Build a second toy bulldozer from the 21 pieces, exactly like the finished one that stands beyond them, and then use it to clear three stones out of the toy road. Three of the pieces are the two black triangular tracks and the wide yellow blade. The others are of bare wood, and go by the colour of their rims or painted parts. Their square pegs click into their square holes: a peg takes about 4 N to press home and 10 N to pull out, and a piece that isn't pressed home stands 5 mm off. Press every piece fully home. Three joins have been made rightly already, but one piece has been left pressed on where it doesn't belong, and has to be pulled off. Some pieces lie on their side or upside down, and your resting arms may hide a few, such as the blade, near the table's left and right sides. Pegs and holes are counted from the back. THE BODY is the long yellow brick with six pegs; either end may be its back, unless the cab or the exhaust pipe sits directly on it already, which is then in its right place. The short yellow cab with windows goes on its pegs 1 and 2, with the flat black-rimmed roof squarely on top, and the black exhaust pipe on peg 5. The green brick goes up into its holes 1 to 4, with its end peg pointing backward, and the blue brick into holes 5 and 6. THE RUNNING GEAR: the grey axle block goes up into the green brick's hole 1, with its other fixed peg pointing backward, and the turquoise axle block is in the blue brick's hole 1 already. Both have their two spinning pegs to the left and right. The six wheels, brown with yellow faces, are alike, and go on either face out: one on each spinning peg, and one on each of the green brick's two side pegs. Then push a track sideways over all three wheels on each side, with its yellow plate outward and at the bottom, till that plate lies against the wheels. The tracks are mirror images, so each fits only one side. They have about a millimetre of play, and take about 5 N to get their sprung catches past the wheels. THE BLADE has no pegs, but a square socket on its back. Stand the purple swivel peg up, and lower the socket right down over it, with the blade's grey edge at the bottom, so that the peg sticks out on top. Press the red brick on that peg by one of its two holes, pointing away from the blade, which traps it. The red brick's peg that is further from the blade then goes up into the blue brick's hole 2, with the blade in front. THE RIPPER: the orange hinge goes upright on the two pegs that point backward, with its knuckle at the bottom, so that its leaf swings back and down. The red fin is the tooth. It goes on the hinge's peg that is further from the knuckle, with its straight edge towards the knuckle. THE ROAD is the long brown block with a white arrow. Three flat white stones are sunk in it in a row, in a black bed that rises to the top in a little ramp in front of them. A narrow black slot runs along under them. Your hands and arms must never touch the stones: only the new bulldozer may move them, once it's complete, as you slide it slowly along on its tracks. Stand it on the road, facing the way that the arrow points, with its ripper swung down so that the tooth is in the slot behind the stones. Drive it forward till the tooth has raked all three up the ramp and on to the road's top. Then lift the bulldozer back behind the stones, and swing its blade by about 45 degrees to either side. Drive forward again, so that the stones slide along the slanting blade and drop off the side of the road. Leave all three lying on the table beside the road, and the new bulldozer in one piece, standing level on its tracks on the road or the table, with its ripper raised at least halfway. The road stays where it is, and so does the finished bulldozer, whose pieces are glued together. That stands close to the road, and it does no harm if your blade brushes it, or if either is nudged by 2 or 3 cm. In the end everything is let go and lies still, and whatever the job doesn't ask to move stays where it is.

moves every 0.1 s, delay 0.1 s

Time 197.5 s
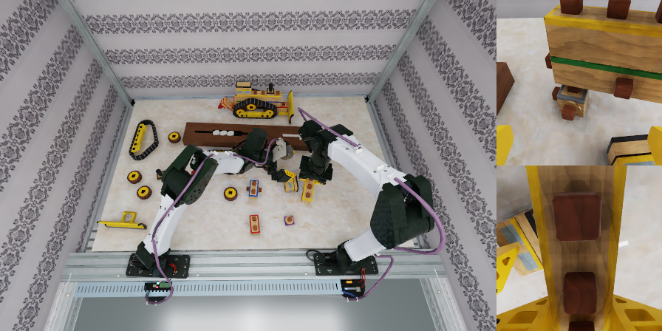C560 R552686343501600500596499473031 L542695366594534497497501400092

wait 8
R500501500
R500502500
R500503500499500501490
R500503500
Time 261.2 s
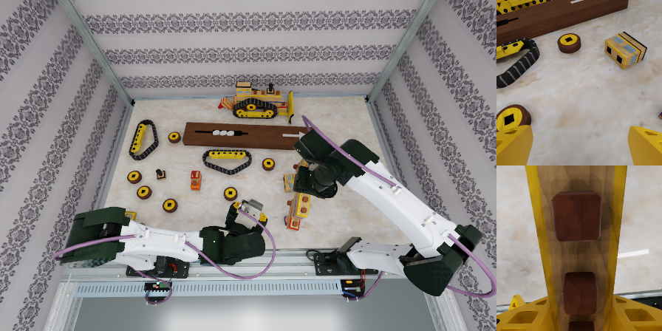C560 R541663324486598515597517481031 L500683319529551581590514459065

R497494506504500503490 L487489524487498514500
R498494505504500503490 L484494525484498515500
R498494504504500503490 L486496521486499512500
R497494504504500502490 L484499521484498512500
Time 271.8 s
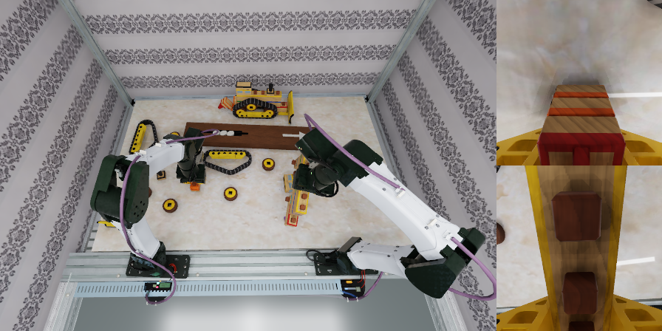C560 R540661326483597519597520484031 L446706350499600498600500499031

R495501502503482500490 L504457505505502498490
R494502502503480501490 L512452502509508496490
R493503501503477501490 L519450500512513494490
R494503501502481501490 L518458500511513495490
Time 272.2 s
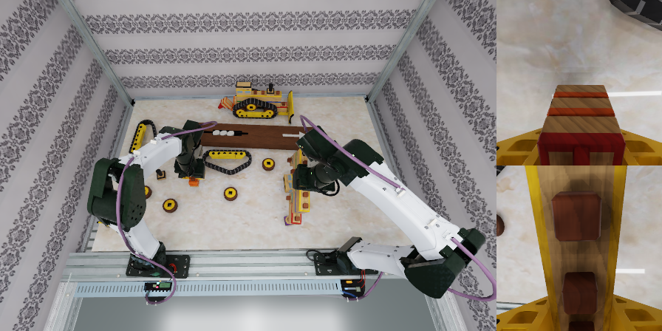C560 R540661327482596521598518500031 L447697351501600500600499497031

R493504500503479501490 L523458501514516493490
R492504500503477501490 L526458501515519493490
R492505501505474501490 L530456499518521492490
R492505501505472501490 L532455498519523491490
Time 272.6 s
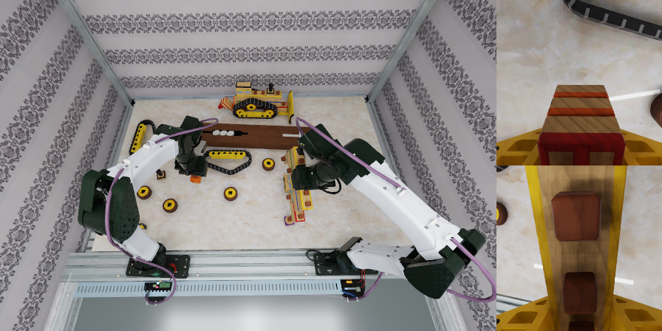C560 R539660329478595523596517521031 L453687350507599510598495481031

R492506501506471502490 L532458498520523490490
R491506501506471502490 L532463499521523490490
R491507500506471501490 L532468497521523491490
R490505500507470502490 L533470498522523490490
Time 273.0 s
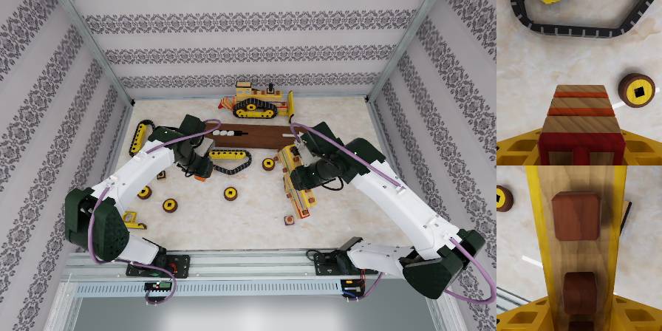C560 R538661331474594523589514544031 L460678347516597520592493461031

R490505500508470502490 L534468499523523489490
R491505500508471502490 L534465501525523488490
R490504500509471502490 L535463500526523488490
R490502500509471502490 L535462498526523488490
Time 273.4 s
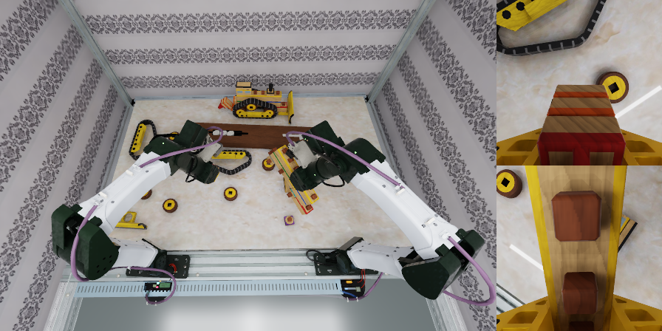C560 R537661332471593524578509562031 L466674344526593527583493445031

R490502501510471503490 L534460497526523488490
R490501501510471503490 L534459496527523487490
R490502501511471503490 L533458495527523487490
R489501500511471503490 L533457493527523487490
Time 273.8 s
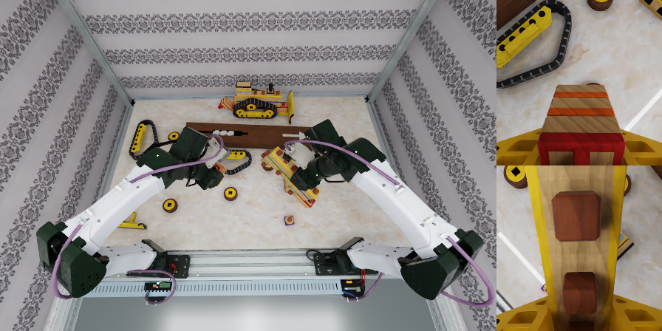C560 R536661334466591525559500581031 L474667340539585535568499427031

R489500500512471503490 L532456491528522486490
R489499500512471503490 L531455490528522486490
R489499500513471503490 L529455488528522485490
R489499499513471503490 L529454487529521485490
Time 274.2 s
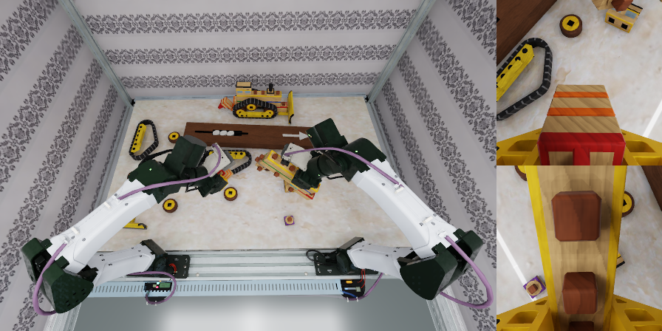C560 R536661336462589526539490592031 L480661334552576539553508415031

R490498499513471504490 L528458485529521484490
R490497499514472504490 L527461483529521484490
R490496500515472504490 L525462483530520483490
R489496499515472504490 L525462483530520483490
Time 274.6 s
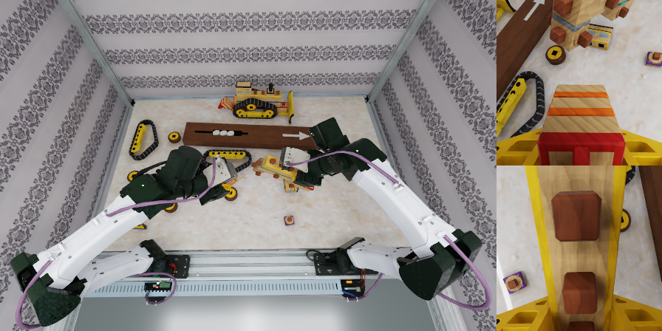C560 R535662338459587527517478596031 L484658328564565540537520409031

R489495499515472504490 L527464486530519483490
R488495499515472504490 L528465491528517483490
R489496497512478504490 L524466496523512485490
R489496496509482505490 L522467502519508487490
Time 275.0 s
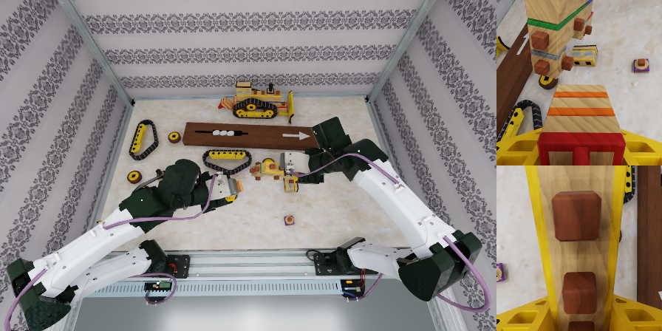C560 R535661339455585528499468595031 L488658323572557539525531408031

R490497495507485505490 L520466506517505487490
R491497495506487506490 L519470507515504488490
R491497494505488506490 L518476508512503490490
R492497494504489506490 L518479507511502491490
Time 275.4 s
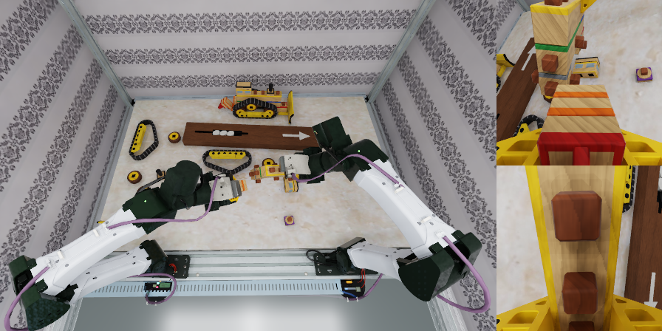C560 R534661340453584529488462592031 L491657324576552540523536410031

R491496494504490506490 L517479507511502491490
R491497494504491506490 L516477507511502491490
R491497495505489506490 L512476507511501491490
R491496495506487506490 L511475506511501491490
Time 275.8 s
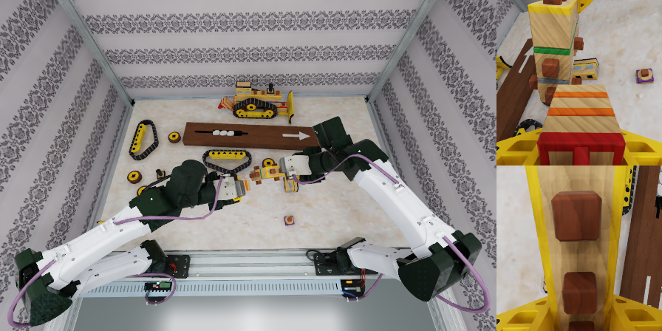C560 R534661340452583529484459590031 L493658325576552539521536409031

R491496494505489506490 L510473505511501490490
R491497494504491506490 L510473505511501491490
R491497493502493507490 L509474504511500491490
R491498493501493507490 L509475504511500491490
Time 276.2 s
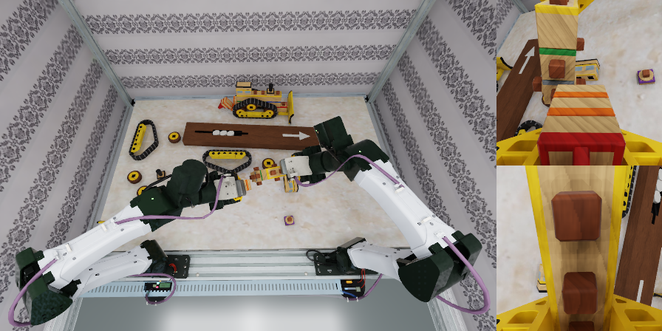C560 R534661341452582530480456588031 L494658325576552539521537409031

R491497493501494507490 L509475504510500491490
R492498493501494507490 L509474505510500491490
R492498493501494507490 L508475505510500491490
R492498493501494507490 L508474505510500491490
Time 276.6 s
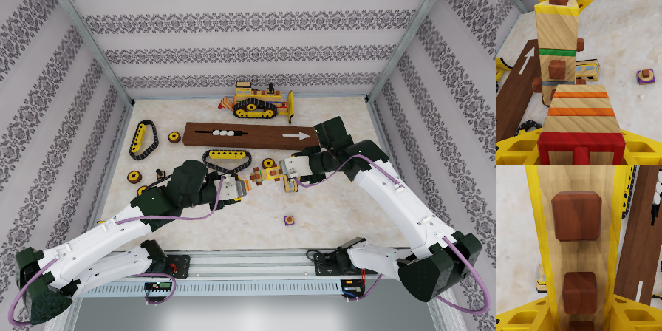C560 R534661341451582529479456587031 L494658325576552539521537410031

R492497493501495507490 L508474505510500491490
R491497493501495507490 L508474505510500491490
R492497493501495506490 L508475505510500491490
R492498493500495506490 L509474505510500491490
R492498493500495506490 L508476504510500491490
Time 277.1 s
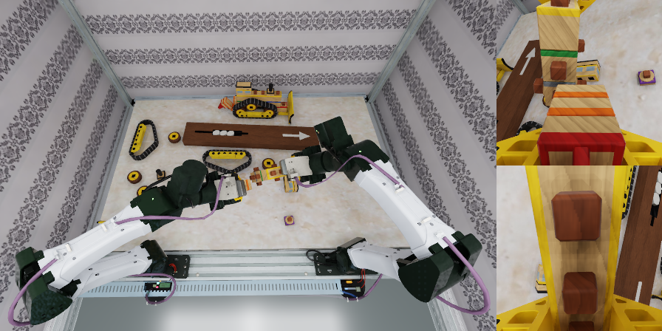C560 R534661341451582530479456587031 L494657325576551540522538410031

R492498493500495506490 L507477504509501492490
R492498492500495506490 L507478504509500492490
R492498492500495506490 L507478504509500492490
R492497493500495506490 L506478504508500492490
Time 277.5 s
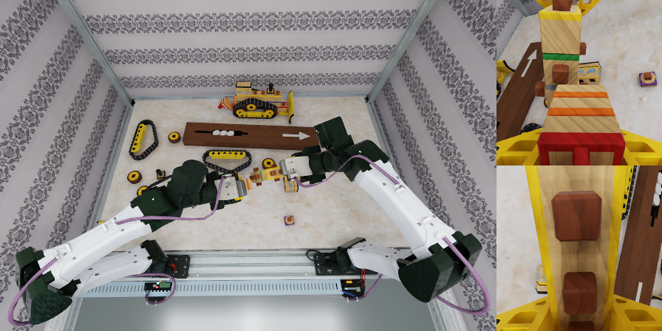C560 R534661340450582529479456587031 L494657325577550540522538410031

R493497494501495506490 L506478504508500492490
R493498494501496505490 L506478503508500492490
R493498495501496505490 L506478503508501492490
R493498495500496505490 L506479504508501492490
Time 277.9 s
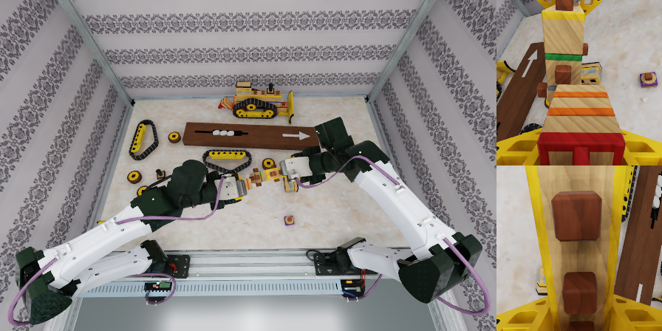C560 R534661340450581529478456587031 L494657325577550540522538410031

R494498495500496505490 L506478503508500492490
R493498495500496505490 L506478503508501492490
R493498495500496505490 L506479503508500492490
R494498495500496505490 L506478503508500492490
R494498495500496505490 L506478504508500492490
R493498495500496505490 L506478504508501492490
R494498495500496505490 L506478503508501492490
R494498495500496505490 L506478503508500492490
R494498495500496505490 L507478503508501492490
R494498495500496505490 L506478504508500492490
R494498495500496505490 L506478503508500492490
R494498496500497504490 L506478503508500492490
R496498497501498503490 L506478504508500492490
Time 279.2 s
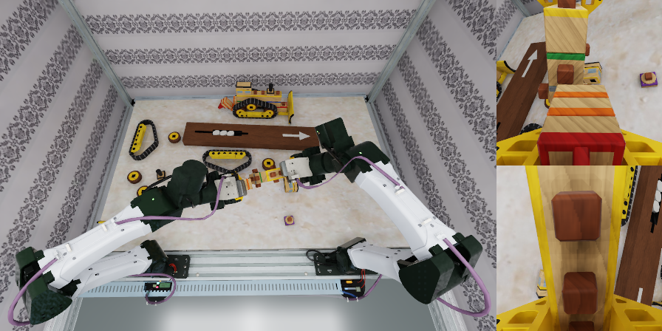C560 R533660339447580527477455587031 L494657325577550540522538410031

R497498499 L506478504508501492490
R498499499 L506478503508501492490
R498500499 L506478503508500492490
L507478503508501492490
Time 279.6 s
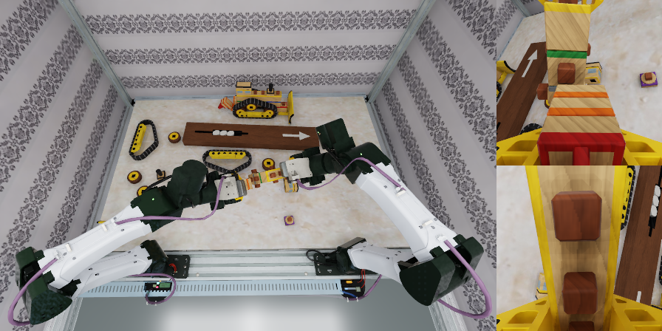C560 R533660339446579528477454586031 L494657325577550540522538410031

L506478504508500492490
L506478503508500492490
L506478503508500492490
L506478503508500492490
L506478504508500492490
L506478503508501492490
L506479503508501493490
L505481503507500493490
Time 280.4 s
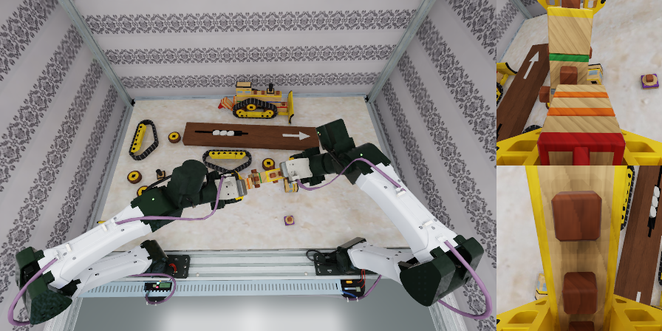C560 R532660339445579528478454586031 L495656326577549540522539411031

L505481503507500493490
L505481503507500493490
L505482502507500494490
L505482502507500494490
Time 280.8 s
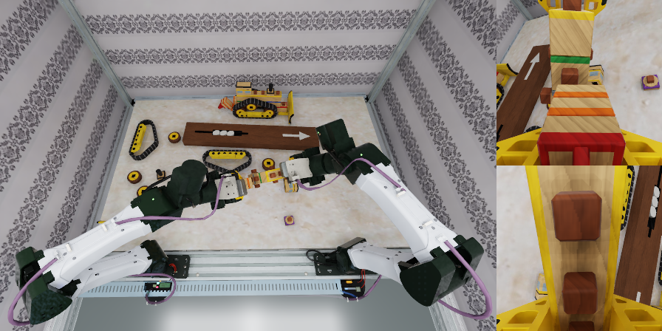C560 R532660339445579528478454586031 L495656326577549541522539411031

L504482502506500494490
L504482503506500494490
L504482503506500494490
L504482503506500494490
L504482503506500494490
L504482503506500493490
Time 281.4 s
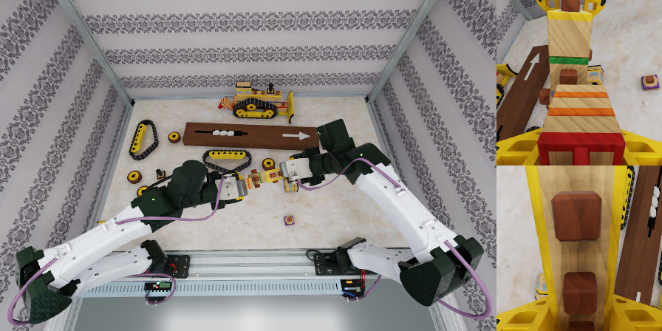C560 R532660339445579528478454586031 L495656325577549541522540411031

L503483503506500494490
L503486502505500495490
L502489501504500496490
L501491501503500497490
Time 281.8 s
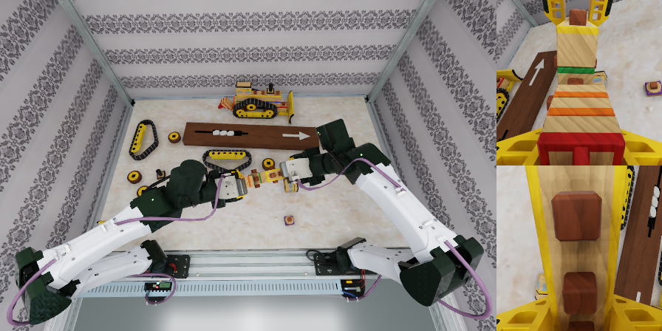C560 R532660339445579528478454586031 L496654326579545542523541412031

L501492501503500497490
L501492501503500497490
L501492501503500497490
L501492501503500497490
L501492501503500497490
L501493501503500498490
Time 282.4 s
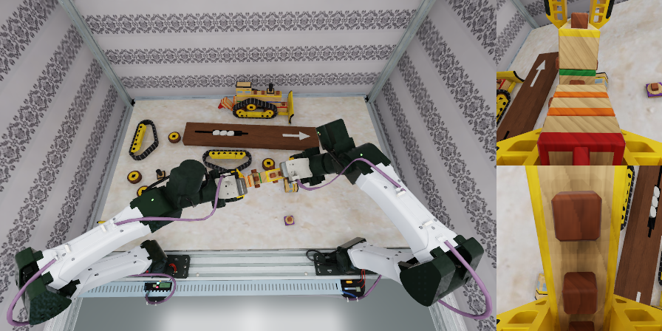C560 R532660339445579528478454586031 L496653326579544542524542412031

L501496500
hold
hold
hold
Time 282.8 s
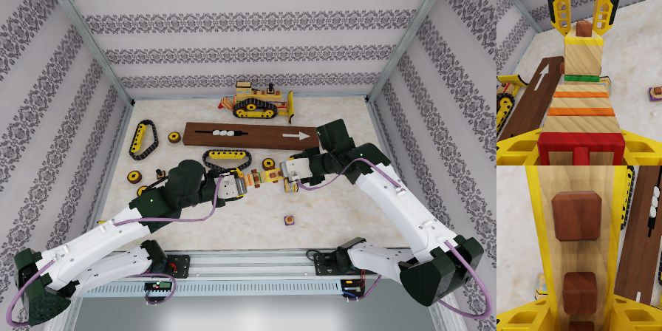C560 R532660339445579528478454586031 L496651326580542543524543413031

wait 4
L501501502
L502503503
L503505504501500500490
L504508505502500500490
L504509506
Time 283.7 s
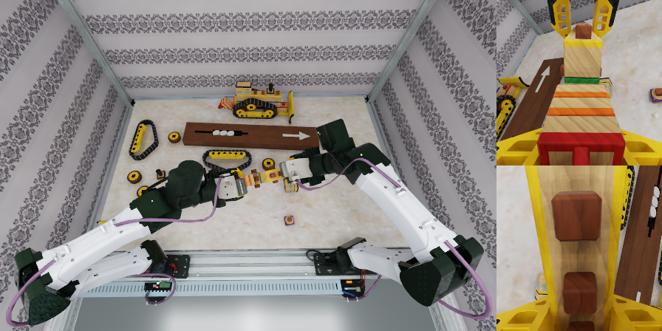C560 R532660339445579528478454586031 L496652326580541543524545414031

L505509506502500501490
L505507506
L504506505
L503506503
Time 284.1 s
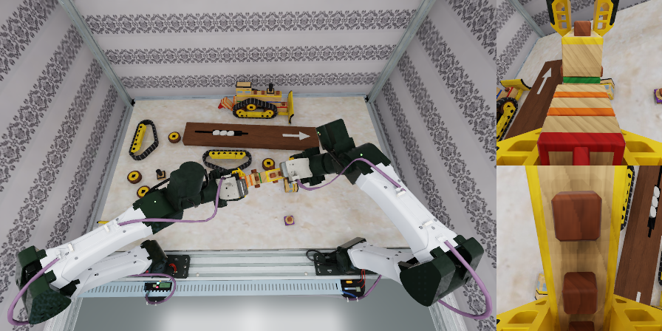C560 R532660339445579528478454586031 L497653327581539544524546415031

L502506503
L502507502
L502507502
L502507502
L502507502
L502507502
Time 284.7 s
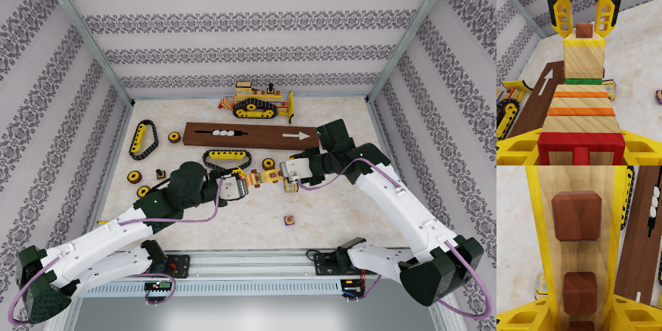C560 R532660339445579528478454586031 L497653327581539544524547415031

L501506502
L501504501
hold
hold
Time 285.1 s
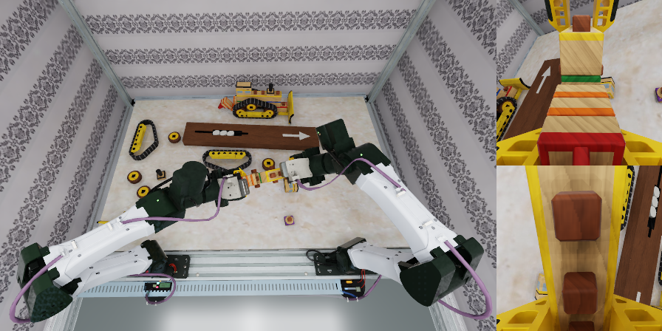C560 R532660339445579528478454586031 L498654328580540544523546415031

hold
L501502501
L501503502
L501503502
L500502501
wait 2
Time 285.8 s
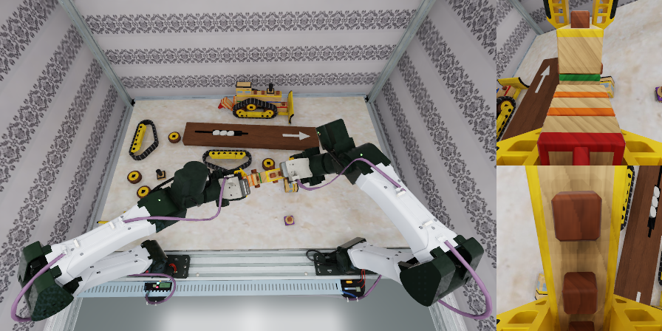C560 R532660339445579528478454586031 L498655328580541544523546414031

hold
L501500502
L501500502
L502500502
L503500502
L503500503
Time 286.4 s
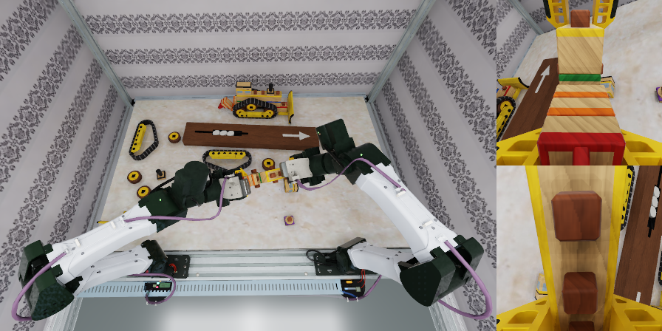C560 R532660339445579528478454586031 L498655328580541544523546414031

L504499502
L503499502
L503498501
L503498501
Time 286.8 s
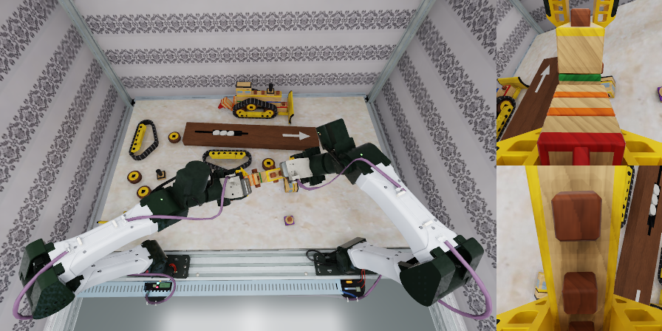C560 R533660339446579529478454586031 L499656329580541544523546415031

L502498501
L502498501
L502498501
L502498501
L502498501
L502498501
R499499499 L502498501
R498499499 L502497501
R498499499 L501497500
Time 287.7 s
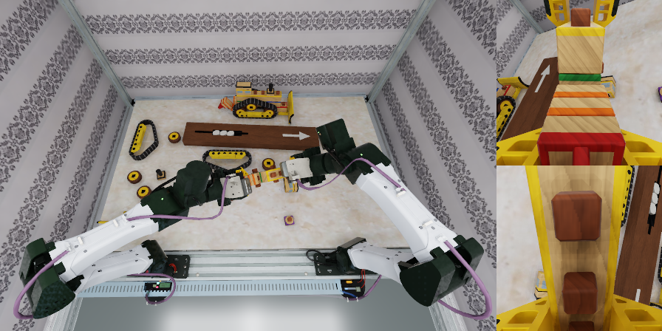C560 R533660340447579529478454586031 L499656329580541544524546415031

R498499498 L501497500
R498499498 L501497500
R498499498 L501497500
R498499498 L501497500
R498499498 L501497500
R498499498 L501497500
R498499498 L501497500
R498499498 L501497500
R498499498 L501497500
R498499498 L501496500500501499490
R498499498 L501496499
R498499498 L500495499500502499490
R498499498 L500495499
R498499498 L500495499
L500497499
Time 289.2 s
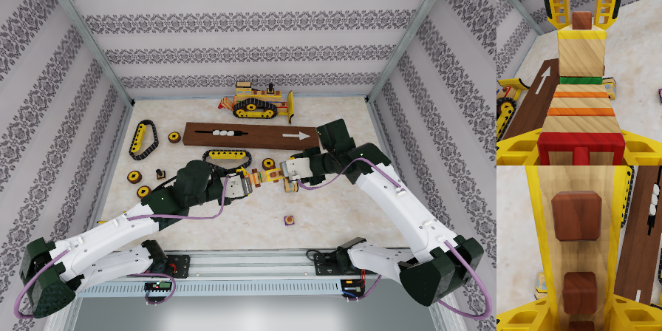C560 R532660339445578528478454586031 L500655329581540543523546414031

L498499500
hold
L499499499
L499499499
L499499498
L499499498
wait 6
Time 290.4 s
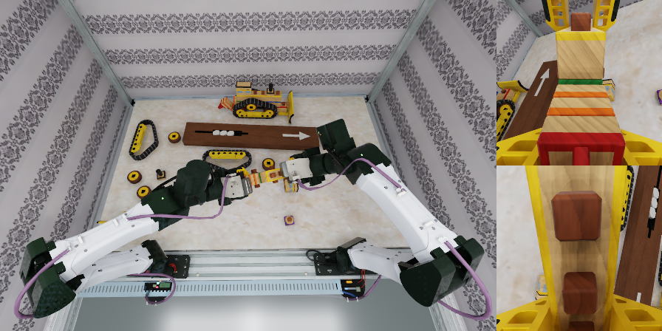C560 R532660339445579528478454586031 L500655329581540543522546414031

hold
R501500502
hold
hold
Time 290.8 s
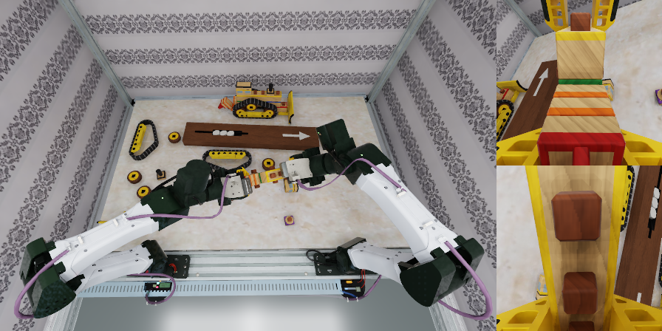C560 R532660339445579528477454586031 L500655329581541542522546414031

R501500502
R501500502
R501500502
R501500502
R501500502
R501500502
R501500502
R501500502
R501500502
R493494498500497504490 L503504502500500500490
R485488494500494508490 L507510503499500501490
R480483491500491512490 L507512503498500502490
R476479488500489514490 L507514503498500503490
R472476486500488516490 L506515503498500503490
R472476486500488516490 L506515503498500503490
R470473484500486518490 L506516503498500503490
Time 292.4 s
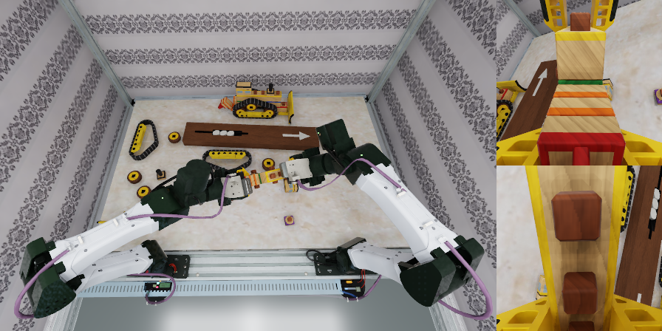C560 R532660339445579527477454586031 L500655329581541542522546414031

R468471483500485519490 L506517503498500503490
R466469481500484520490 L506518503497500504490
R464467480500483521490 L505518503497500504490
R462465478500482522490 L505519503497500504490
R461463477500481524490 L505520502497500504490
R460463477500481524490 L505520502497500504490
R460463477500481524490 L505520502497500504490
R460463477500481524490 L505520502497500504490
R460463477500481524490 L505520502497500504490
R461463477500481524490 L505520502497500504490
R461463477500481524490 L505520503497500504490
R461463477500481524490 L505520502497500504490
R461463477500481524490 L505520502497500504490
R461463477500481524490 L505520502497500504490
R461463477500481524490 L505520503497500504490
R461463477500481524490 L505520502497500504490
R461463477500481524490 L505520502497500504490
R461463477500481524490 L505519502497500504490
R465468481500484521490 L506520504498500503490
R469471484500486519490 L507520506498500502490
R470473484500486518490 L507519506
R467470482500485520490 L507519506
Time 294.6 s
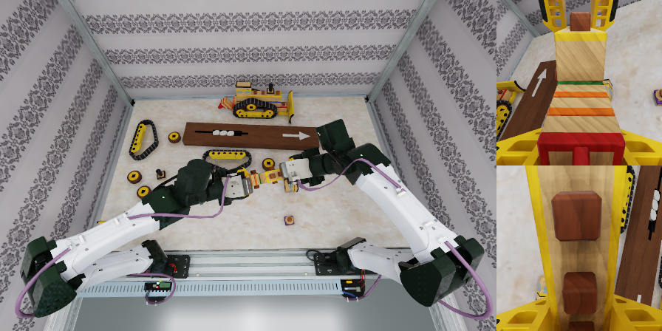C560 R532660339445579527477454586031 L500656329581541542521545413031

R465467480500483521490 L506519504
R462465478500481523490 L506520502497500502490
R460463477500480524490 L506522502497501502490
R458461475500479525490 L506523502497501503490
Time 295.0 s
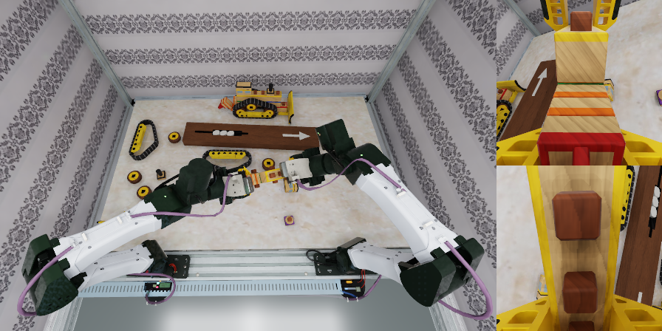C560 R532660339445579528479455586031 L501656330581541542522545414031

R457459474500478526490 L506523502497501503490
R456458474500478526490 L506523502497501503490
R456459474500478526490 L506522501497501503490
R456459474500478526490 L506522501497501503490
R456459474500478526490 L505521501497501502490
R456458474500478526490 L505522501497501503490
R456459473500478526490 L506522501497501503490
R456459474500478526490 L506523502497501503490
R456459474500478526490 L506522501497501503490
R456459474500478526490 L505521501497501502490
R456459474500478526490 L505521501497501502490
R456459474500478526490 L506522501497501503490
R456459473500478526490 L506523501497501503490
R456459473500478526490 L506523502497501503490
R456459474500478526490 L506522501497501503490
R461464477500480523490 L505521502497501502490
R465468480500483521490 L505519503498501501490
R467470482501484520490 L505519503
R464467479501482522490 L506522503
R461464477501480523490 L506523502497501502490
R459462476501479524490 L506524502497501502490
R458460474501478525490 L505525502497501502490
R456458473501477527490 L505525502497501502490
R454457471501476528490 L505526502497501503490
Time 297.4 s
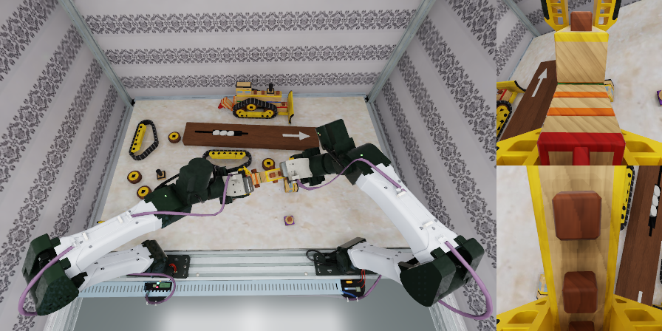C560 R532660339445579528479455587031 L501656330581541542522545413031

R453455471501475528490 L505526502496501503490
R453455471501475528490 L505526501497501503490
R453455471501475528490 L505524501497501503490
R453456471500475528490 L505524501497501503490
R453455471501475528490 L505525501497501503490
R453455471501475528490 L505524501497501503490
R453455471501475528490 L505524501497501503490
R453456471500475528490 L505524501497500503490
R453455471500475528490 L505524501497501503490
R453455471501475528490 L505525501497501503490
R453455471501475528490 L505525501497501503490
R453456471500475528490 L505525501497501503490
R453456471500475528490 L505524501497501503490
R460463476501479524490 L505518502498500502490
R467470481501483520490 L504511502499500500490
R473476486501486516490 L504508503
R478482489501489512490 L504508503500500499490
R480484491501490511490 L504506503
R484487493501492509490 L504507503
R487489495501493507490 L504507503
R490492496501494506490 L504507503
R492493497501495504490 L504507503
R494495498500496503490 L504507503
R496497499500497502490 L504506503
R498498500500498501490 L503506502
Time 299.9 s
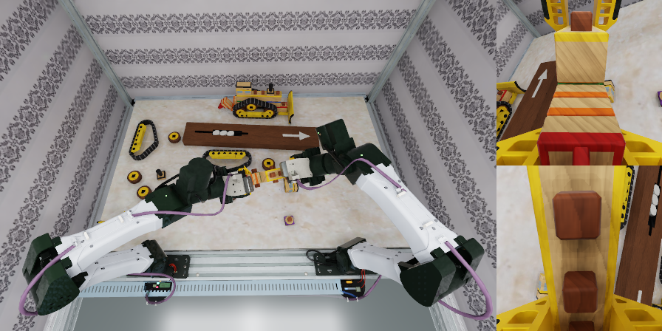C560 R533660339446579528479455587031 L501656330582540541522545414031

R499500500500499500490 L502505502
L502505502
L502505501
L502505501
L502505501
L502505501
L502505501
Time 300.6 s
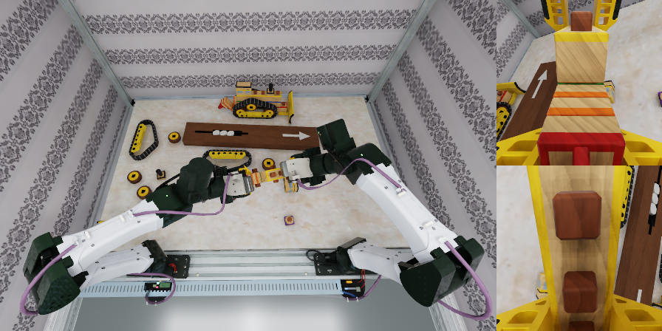C560 R533660339446579529479454586031 L501656331582540541522545414031

R498499500 L502505501
R498499499 L501504501
R497499499 L501504500
R497499499 L501504500
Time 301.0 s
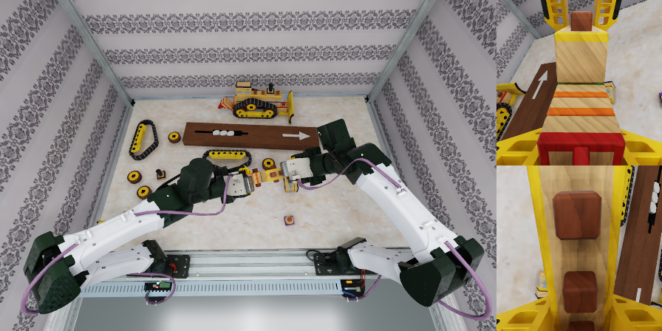C560 R533660339447579529479454586031 L501657331582539542522546414031

R506496501502501499490 L501504500499500501514
R515493504505503497490 L500504500499500501514
R529488505509507494490 L500503500499500501512
R541483507512511492490 L499504499
R537484506511511493490 L499505498
